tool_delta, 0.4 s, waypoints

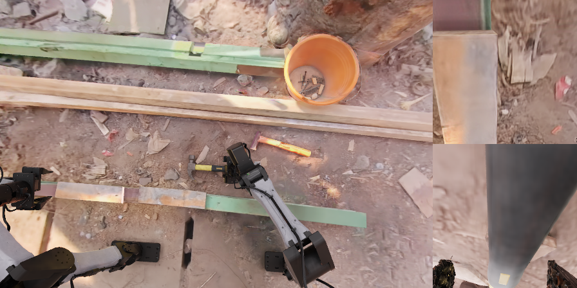R 16 861 66, -39 91 14, 2 16 -99, 56. L -595 709 -1, 2 98 18, 6 -18 98, 86. Camera 914, -3 98 19, 100 3 0

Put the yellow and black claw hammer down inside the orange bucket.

R515506517495502504499 L500500500502500500501
